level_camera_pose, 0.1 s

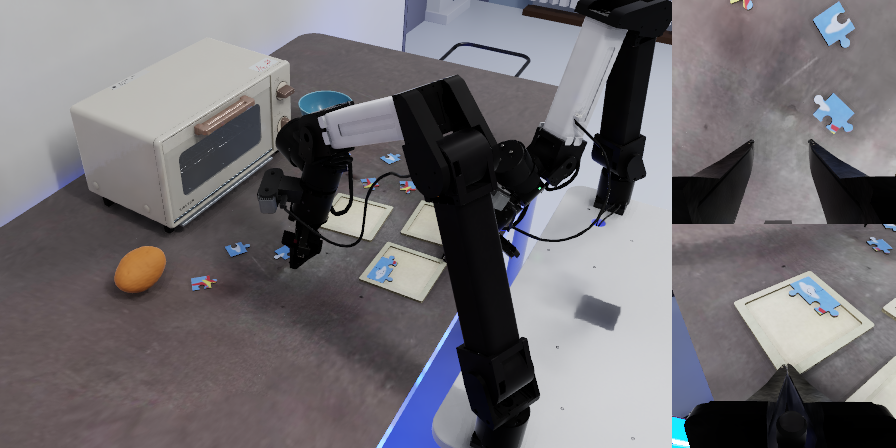R 190 743 887, -72 58 -39, -47 1 88, 0. L -59 714 860, -26 96 2, 9 1 100, 46. Camera 758, 0 61 80, 100 0 0
R547686472428558461453501588000 L485678465474596502509501600046

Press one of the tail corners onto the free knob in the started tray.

L470679462470595496492502600046
